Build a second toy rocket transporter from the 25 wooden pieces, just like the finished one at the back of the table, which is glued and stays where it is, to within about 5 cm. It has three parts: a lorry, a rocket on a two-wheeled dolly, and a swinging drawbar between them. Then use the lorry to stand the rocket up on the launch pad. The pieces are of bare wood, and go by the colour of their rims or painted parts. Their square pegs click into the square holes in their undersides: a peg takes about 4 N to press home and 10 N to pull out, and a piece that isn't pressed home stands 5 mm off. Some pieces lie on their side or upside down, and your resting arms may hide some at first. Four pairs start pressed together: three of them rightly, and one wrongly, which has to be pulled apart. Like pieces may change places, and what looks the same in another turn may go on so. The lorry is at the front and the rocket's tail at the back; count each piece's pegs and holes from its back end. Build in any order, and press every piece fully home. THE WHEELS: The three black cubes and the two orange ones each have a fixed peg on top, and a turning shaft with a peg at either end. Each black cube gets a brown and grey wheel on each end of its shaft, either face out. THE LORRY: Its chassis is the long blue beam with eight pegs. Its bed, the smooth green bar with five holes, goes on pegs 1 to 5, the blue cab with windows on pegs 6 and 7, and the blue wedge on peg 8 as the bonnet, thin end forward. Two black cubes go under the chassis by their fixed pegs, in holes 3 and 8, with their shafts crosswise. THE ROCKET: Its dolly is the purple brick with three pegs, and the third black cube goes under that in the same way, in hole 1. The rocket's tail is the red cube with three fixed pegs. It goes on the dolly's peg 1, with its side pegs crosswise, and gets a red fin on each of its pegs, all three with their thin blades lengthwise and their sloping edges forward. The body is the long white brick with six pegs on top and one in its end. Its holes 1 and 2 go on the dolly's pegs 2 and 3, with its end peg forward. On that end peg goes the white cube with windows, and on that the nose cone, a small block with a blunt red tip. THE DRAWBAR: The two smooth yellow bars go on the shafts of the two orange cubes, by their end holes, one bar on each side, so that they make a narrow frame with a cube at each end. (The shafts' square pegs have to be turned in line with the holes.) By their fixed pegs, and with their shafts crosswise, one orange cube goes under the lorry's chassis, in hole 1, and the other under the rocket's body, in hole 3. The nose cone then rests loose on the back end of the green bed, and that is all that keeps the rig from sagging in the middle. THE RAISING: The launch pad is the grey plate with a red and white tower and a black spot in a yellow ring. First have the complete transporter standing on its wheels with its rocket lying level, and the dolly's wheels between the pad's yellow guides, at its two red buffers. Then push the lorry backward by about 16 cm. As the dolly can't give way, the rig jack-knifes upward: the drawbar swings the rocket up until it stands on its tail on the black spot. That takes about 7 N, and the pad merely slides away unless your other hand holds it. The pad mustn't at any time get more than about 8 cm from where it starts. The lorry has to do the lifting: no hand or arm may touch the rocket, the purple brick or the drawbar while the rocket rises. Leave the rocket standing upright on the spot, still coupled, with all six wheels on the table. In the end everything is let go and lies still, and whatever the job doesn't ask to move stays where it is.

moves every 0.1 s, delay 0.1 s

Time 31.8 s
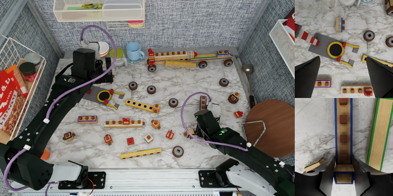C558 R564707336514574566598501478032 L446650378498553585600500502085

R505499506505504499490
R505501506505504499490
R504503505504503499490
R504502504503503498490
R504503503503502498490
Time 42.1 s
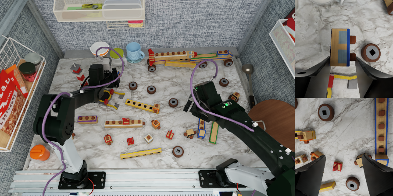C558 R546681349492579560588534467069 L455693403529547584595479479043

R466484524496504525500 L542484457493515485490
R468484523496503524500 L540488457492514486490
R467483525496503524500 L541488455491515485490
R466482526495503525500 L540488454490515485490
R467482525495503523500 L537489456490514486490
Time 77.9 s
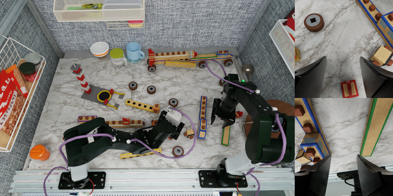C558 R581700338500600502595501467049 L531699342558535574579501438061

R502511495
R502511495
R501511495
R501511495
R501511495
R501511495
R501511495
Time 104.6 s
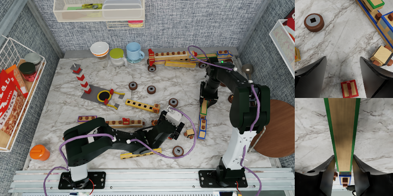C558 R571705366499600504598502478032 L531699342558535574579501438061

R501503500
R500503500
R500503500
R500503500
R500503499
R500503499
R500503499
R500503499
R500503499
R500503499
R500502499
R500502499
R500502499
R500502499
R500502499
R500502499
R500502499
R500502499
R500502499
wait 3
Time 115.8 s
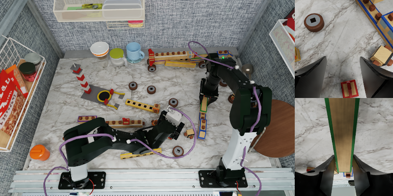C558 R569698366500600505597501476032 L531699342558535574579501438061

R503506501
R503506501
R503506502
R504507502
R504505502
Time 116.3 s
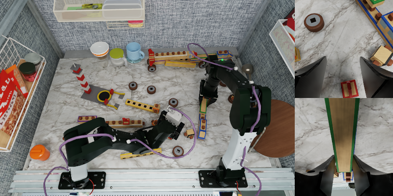C558 R569701366500600505597501476032 L531699342558535574579501438061

R504503502
R503501501
R503501500
R503501500
R503500499
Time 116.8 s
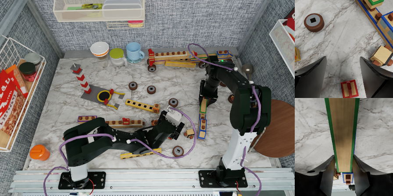C558 R570702367500600506597502475032 L531699342558535574579501438061

R503500500
R503500500
R502500500
R502500500
R502500500
R502500499
R502500499
R502500499
R502499500
R502499500
R502499500
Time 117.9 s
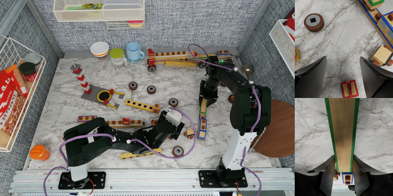C558 R570703367500600506597502476032 L531699342558535574579501438061

R502499500
R502499500
R502500497
R503502495501499499490
R502502495
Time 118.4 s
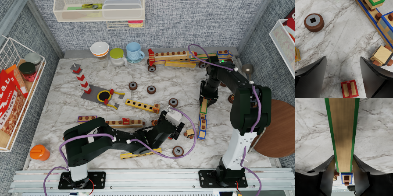C558 R570703366500600506597501476032 L531699342558535574579501438061

R501500498
R501497502504500499490
R501497503504500499490
R501498502503500499490
R500496502
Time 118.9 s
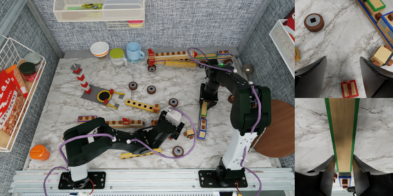C558 R571706365501600505597500476032 L531699342558535574579501438061

R500496502
R500495501
R500495501
R500495501
R500495501
R500495501
R500496501
R499496501
R499497500
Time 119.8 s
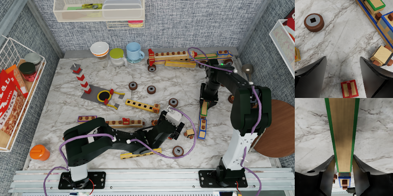C558 R571706365501600507597500476032 L531699342558535574579501438061

hold
hold
hold
hold
hold
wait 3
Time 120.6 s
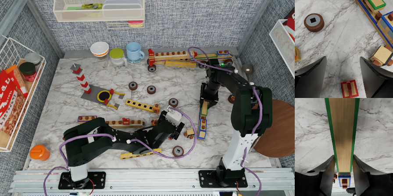C558 R571705365501600507597500476032 L531699342558535574579501438061

hold
hold
R499501500
hold
hold
hold
hold
R499501499500499501490
R498501499
hold
hold
R498499501
R498499501
hold
hold
hold
hold
R498499500
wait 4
R499505498498499500490
R499509497497499499490
R499511497496499499490
R500512496496499499490
R501516495495499499490
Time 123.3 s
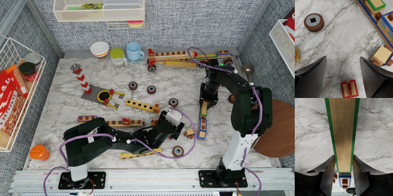C558 R571705365501600508597501477032 L531699342558535574579501438061

R502521494494500499490
R502524493493500499490
R502526493493500499490
R502529492492500499490
R503533491491501499490
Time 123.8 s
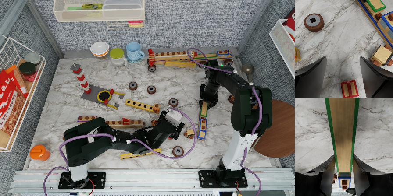C558 R571706365501600507597501478032 L531699342558535574579501438061

R503537490490501499490
R503540489490501499490
R503544487489501499490
R504548486488501499490
R504548486488501499490
R504548486488501499490
R504548486488501499490
R504548486488501499490
R503540489490501499490
R503533491492501500490
R502525494494501500490
R501518496495501500490
R501511499497501501490
R501503502499501501490
R500504502
R500504502
R501504501
R501504501
R501504501
R501504501
R501504501
R500504501
R500504501
R500504501
R500504501
R500504501
R500504501
R500491500
R500477500500500500490
R500467499
R501459499
R497467499
R492476500500501499490
R493485498
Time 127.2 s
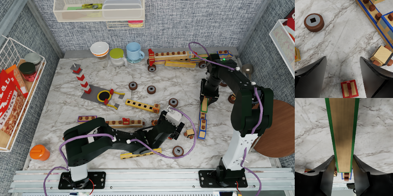C558 R570698367499600508597502478032 L531699342558535574579501438061

R495490496
R498497496
R501502497
R502505498
R503508498
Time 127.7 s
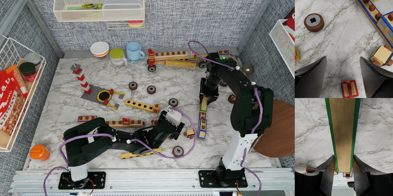C558 R569697367499600508597503478032 L531699342558535574579501438061

R504510497
R505511497
R505511497
R505511498
R506510498
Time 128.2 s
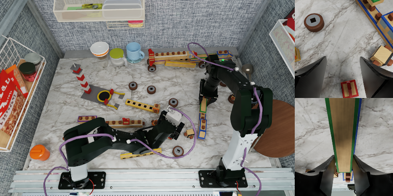C558 R569700367499600508597503478032 L531699342558535574579501438061

R505508498
R505506497
R504505496
R504505496
R504505495
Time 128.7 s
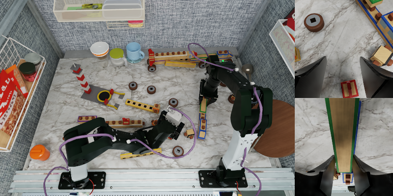C558 R569701367499600509597503477032 L531699342558535574579501438061

R504505495
R504505495
R504505496
R504505496
R504504496
R504504496
R504504496
R504504497
R504503497
R504503497
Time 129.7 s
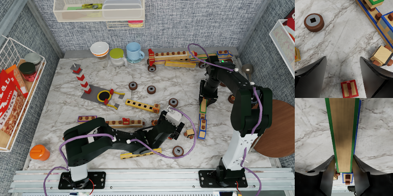C558 R569702367499600509597503477032 L531699342558535574579501438061

R504503497
R504503497
R504503497
R504502498
R503501499
R502501499
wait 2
R502503498
R503504496500500501490
R503505495
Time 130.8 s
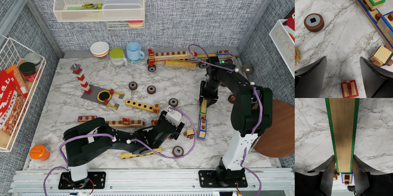C558 R570703366499600508597503477032 L531699342558535574579501438061

R503504497
R501502500503500501490
R500501502503499501490
R499500502503499501490
R499497502503499501490
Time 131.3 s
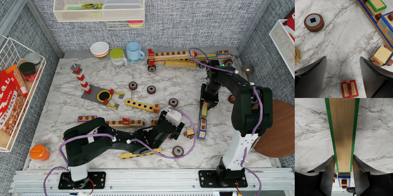C558 R571706364499600506597502476032 L531699342558535574579501438061

R499497502503500501490
R499497502
R499497502
R499497502
R499497502
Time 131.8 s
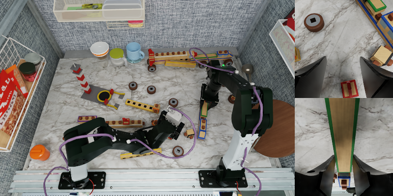C558 R571706364499600507597503476032 L531699342558535574579501438061

R499497502
R499497502
R499497502
R499498502
R499498502
R499498502
R499498502
R499498502
R499498502
R499498502
R499498502
R499498501
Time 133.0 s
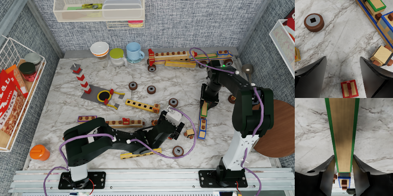C558 R571706365498600508597504476032 L531699342558535574579501438061

R500498501
R500498501
R499498500
R499497500500499500490
R499497500
R499497500
R499497500
R499497500
R500497500
R500497500
R500497500
R500497500
R500497500
R501497500
R500497500
R500497500
R500497500
R501497500
R501497500
R500497500
R500497500
R500497500
R500502499498500500490
R500506498497500500490
R500508497496500500490
R500511497495500500490
R500514495495500499490
R501518494494500499490
R501522492493500499490
R502526491493500499490
R502529490492500498490
R502533489492500498490
R503537487491500498490
R503540486490500498490
R503544484489500498490
R503548483489500498490
R503548483489500498490
R503548483489500498490
R503548483489500498490
R503548483489500498490
R502540486491500498490
R502533489493500499490
R501525492495500499490
R500519495497500500490
R499511498499500500490
R499504501501500500490
R499505501
R500505501
R500505501
R500505501
R500505501
R500505501
R500505501
R500505501
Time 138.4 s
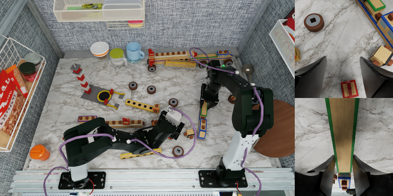C558 R571706365498600508597504477032 L531699342558535574579501438061

R499505501
R499505501
R499505501
R499505501
R499505501
R499510499498500500490
R500514497497500499490
R500519495496500499490
R500523492495500498490
R501528490493500498490
R501533488492500497490
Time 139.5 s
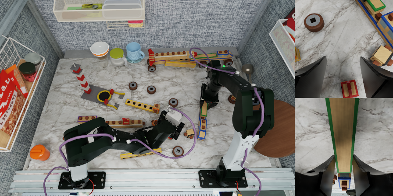C558 R571706365498600510597504477032 L531699342558535574579501438061

R502537486490500497490
R502542484489500496490
R503546482487500496490
R503551480486500495490
R503551480486500495490
R503550480486500496490
R503549481486500496490
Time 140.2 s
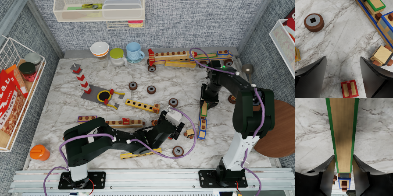C558 R571706365498599511597504477032 L531699342558535574579501438061

R503548481486500496490
R502540484489500496490
R502532488491500497490
R501525491493500497490
R500519494494500497490
R500512497497500498490
R499504501499500498490
R499505501
R499505501
R500505501
R499505501
R499505501
R499505501
R500505501
R500505501
R499505501
R499505501
R500505501
R499505501
R500505501
R500491500
R500478500500500500490
R500467500
R500457499
R506462501
R513472500499501498490
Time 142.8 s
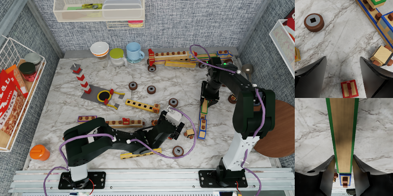C558 R571701367499599513597504478032 L531699342558535574579501438061

R513484497497501498490
R511490494496501498490
R507496494496501498490
R503501495497500498490
R502505495497500498490
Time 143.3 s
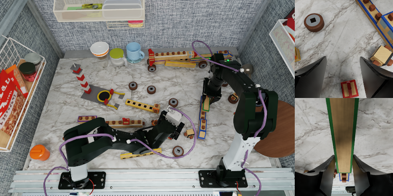C558 R572697368499599514597504478032 L531699342558535574579501438061

R501508495497500498490
R501510495496501498490
R500510494496501499490
R499511495496501499490
R498513494496501499490
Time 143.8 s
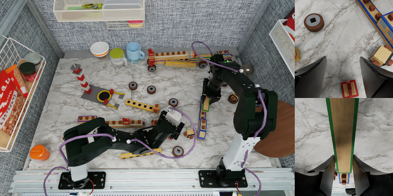C558 R572699368499599515597504478032 L531699342558535574579501438061

R498512493495501499490
R499510494495501499490
R499508494495501499490
R500507494495501499490
R500507493495501499490
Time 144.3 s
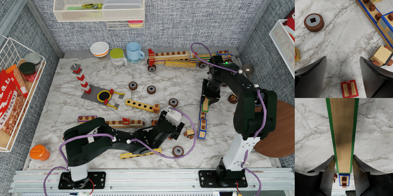C558 R572701368499599516598504478032 L531699342558535574579501438061

R500507492494501499490
R500507492494501499490
R500507492494501499490
R500507492494501499490
R500507492494501499490
R500507492494501499490
R500507492494501499490
R500506492495501499490
R500503493496501499490
